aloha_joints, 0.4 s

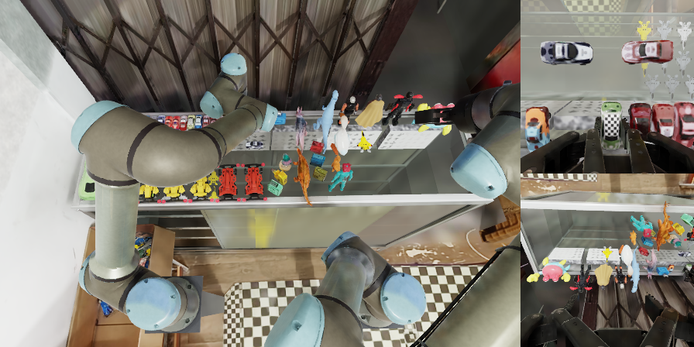R joints 45 -126 110 -96 -71 -41, 379 -368 436, 48 0 -88, -1 100 -1, 87. L joints 62 -53 90 -128 -90 -27, 652 112 18, 0 0 -100, 1 100 0, 28. Camera -13 55 1033, 40 -2 -92, -2 -100 1
[1.089, -0.929, 1.579, -2.231, -1.576, -0.465, 0.31, 0.789, -2.202, 1.918, -1.675, -1.230, -0.716, 1.00]

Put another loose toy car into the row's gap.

[1.093, -0.929, 1.573, -2.223, -1.579, -0.465, 0.37, 0.789, -2.202, 1.918, -1.675, -1.230, -0.716, 1.00]
